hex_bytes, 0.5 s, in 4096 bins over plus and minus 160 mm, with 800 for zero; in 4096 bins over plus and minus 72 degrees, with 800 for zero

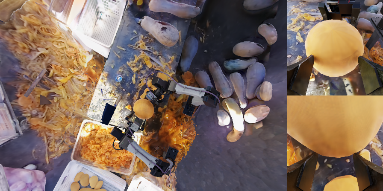R 55 1173 97, -61 46 -64, -67 12 73, 70. L -28 1085 -9, 54 14 83, 84 1 -54, 87. Camera 1307, 0 99 13, 100 0 0

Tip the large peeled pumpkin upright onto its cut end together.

6F38237457F18108023278558069547CC7CF803000
